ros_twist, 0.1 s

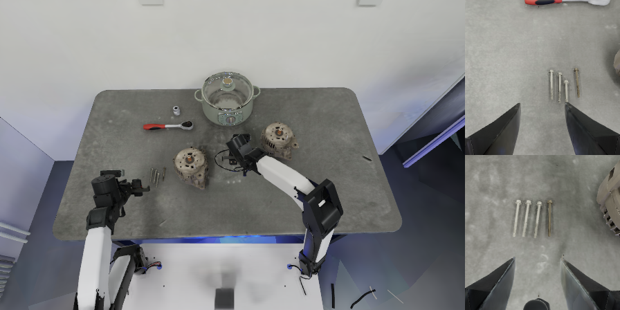R 397 -70 112, 59 2 -81, 4 -100 0, 39. L 260 334 157, 74 4 -68, 5 -100 0, 39. Camera -107 -16 979, 50 -1 -86, 0 -100 1

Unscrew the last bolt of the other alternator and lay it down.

right_twist: {linear: {x: -0.110, y: -0.041, z: 0.061}, angular: {x: 0.00, y: -0.25, z: 0.00}}
right_gripper: {position: 0.040}
left_twist: {linear: {x: 0.000, y: 0.000, z: 0.000}, angular: {x: 0.00, y: 0.00, z: 0.00}}
left_gripper: {position: 0.040}
